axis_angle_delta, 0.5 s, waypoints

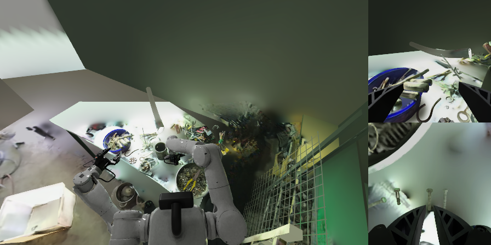R 460 29 35, 1 0 -100, -17 98 0, 12. L 463 426 212, 90 -33 -27, -34 -94 1, 90. Camera -84 -28 1147, 64 -2 -77, -4 -100 -1

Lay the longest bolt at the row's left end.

right position: 3.0 -3.5 0.0; rotation: 0.00 -0.08 -1.00 28.6; gripper: 1.2
